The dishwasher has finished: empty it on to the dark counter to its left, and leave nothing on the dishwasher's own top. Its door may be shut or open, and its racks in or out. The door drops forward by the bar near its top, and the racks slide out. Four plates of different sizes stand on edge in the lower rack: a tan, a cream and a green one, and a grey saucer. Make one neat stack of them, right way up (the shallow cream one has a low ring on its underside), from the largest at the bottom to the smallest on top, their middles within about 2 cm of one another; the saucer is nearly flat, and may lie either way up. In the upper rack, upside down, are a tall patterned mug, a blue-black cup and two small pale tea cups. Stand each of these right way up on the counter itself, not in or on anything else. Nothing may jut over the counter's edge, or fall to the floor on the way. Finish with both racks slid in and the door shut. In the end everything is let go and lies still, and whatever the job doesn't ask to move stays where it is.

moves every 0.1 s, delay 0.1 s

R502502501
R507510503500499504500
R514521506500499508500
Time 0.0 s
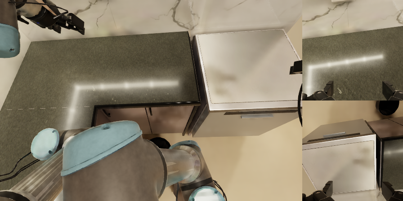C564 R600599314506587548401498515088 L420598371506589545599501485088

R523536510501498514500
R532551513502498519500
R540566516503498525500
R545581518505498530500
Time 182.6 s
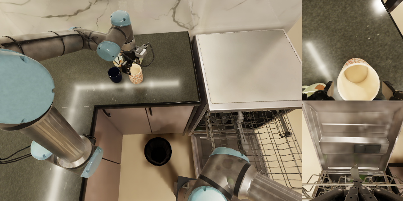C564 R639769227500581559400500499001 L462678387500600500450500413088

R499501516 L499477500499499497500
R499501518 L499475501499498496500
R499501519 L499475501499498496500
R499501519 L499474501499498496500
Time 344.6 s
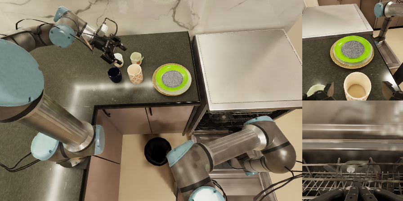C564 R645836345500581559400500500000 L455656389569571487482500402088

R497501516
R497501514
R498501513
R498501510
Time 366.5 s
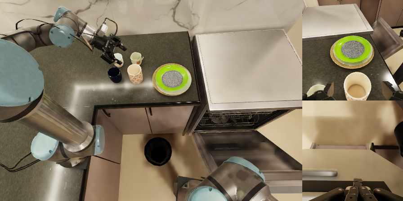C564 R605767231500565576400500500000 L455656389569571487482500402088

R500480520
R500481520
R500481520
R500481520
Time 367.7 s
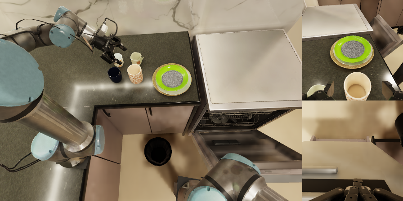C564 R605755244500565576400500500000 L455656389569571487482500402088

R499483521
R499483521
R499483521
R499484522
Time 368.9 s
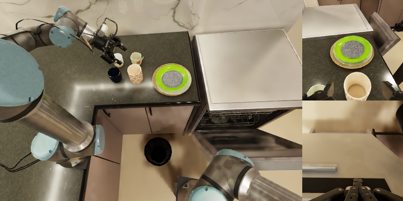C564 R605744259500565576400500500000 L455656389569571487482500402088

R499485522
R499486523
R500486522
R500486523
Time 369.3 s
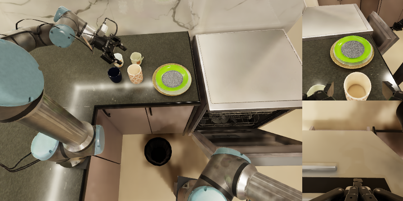C564 R605741263500565576400500500000 L455656389569571487482500402088

R500487523
R500487523
R499487523
R499487523
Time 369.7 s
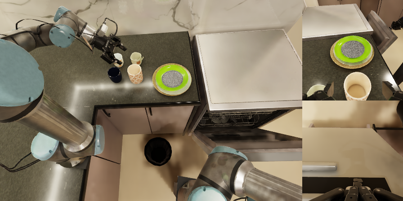C564 R605738269500565576400500500000 L455656389569571487482500402088

R499487523
R499487523
R499487523
R499488523
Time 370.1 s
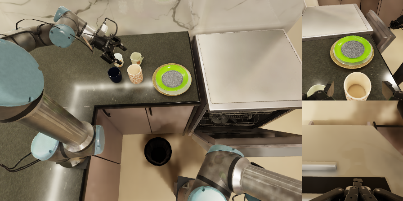C564 R605735274500565576400500500000 L455656389569571487482500402088

R499488523
R499489524
R499489524
R499489524
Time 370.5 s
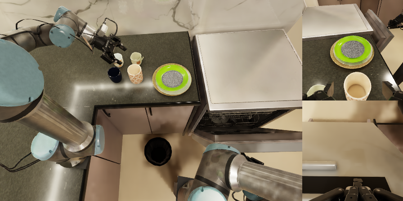C564 R605733279500565576400500500000 L455656389569571487482500402088

R499489523
R500489523
R499489524
R500490524
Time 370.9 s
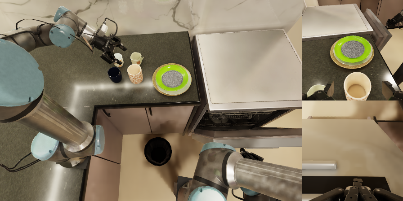C564 R605730285500565576400500500000 L455656389569571487482500402088

R500490524
R500490524
R499490524
R499490524
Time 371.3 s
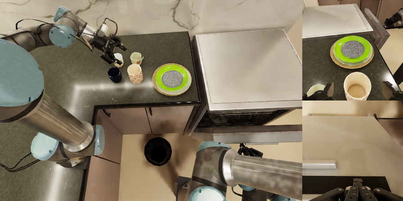C564 R605728290500565576400500500000 L455656389569571487482500402088

R499490524
R499491524
R499491524
R500492524
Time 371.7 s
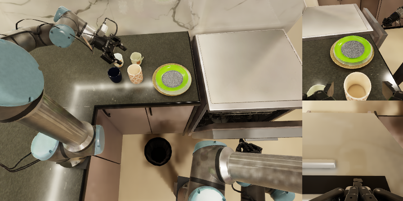C564 R604726296500565576400500500000 L455656389569571487482500402088

R500492525
R500492525
R500492525
R500494520
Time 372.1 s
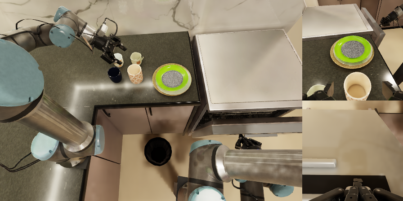C564 R605724302500565576400500500000 L455656389569571487482500402088

R500495519
R499495520
R499495521
R499495523
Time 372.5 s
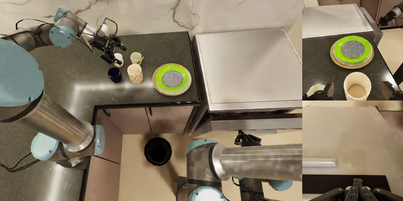C564 R605723307500565576400500500000 L455656389569571487482500402088

R499494524
R499494525
R499494525
R499495525
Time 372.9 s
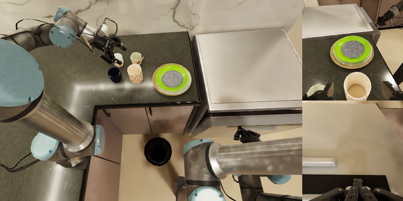C564 R605722313500565576400500500000 L455656389569571487482500402088

R499495524
R499496523
R500496521
R500497519
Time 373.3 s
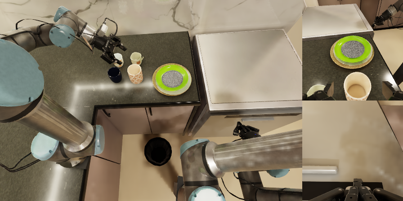C564 R605721318500565576400500500000 L455656389569571487482500402088

R500497517
R499498516
R499498514
R499498513
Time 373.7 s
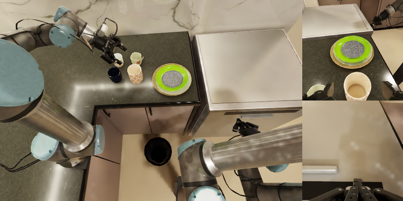C564 R605720322500565576400500500000 L455656389569571487482500402088

R500498512
R500498511
R500499510
R500499507
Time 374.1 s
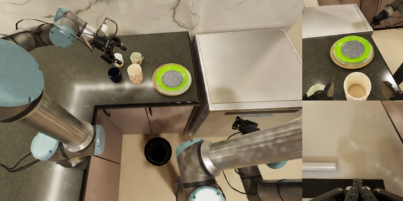C564 R605720325500565576400500500000 L455656389569571487482500402088

R500499506
R499499506
R499499506
R499500506
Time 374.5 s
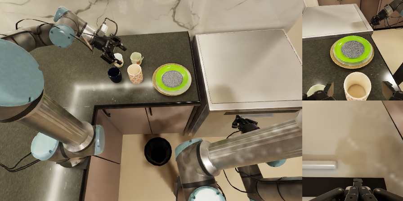C564 R605719327500565576400500500000 L455656389569571487482500402088

R500500505
R500500505
R500500505
R500499505
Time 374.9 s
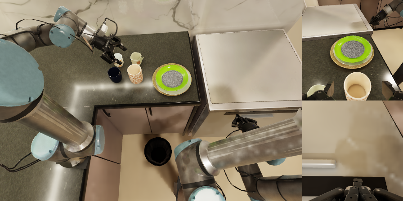C564 R605719328500565576400500500000 L455656389569571487482500402088

R500499504
R500499504
R500499504
R500499504
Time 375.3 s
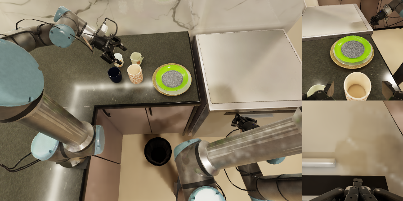C564 R605719329500565576400500500000 L455656389569571487482500402088

R500499505
R500499505
R500500504
R500500503
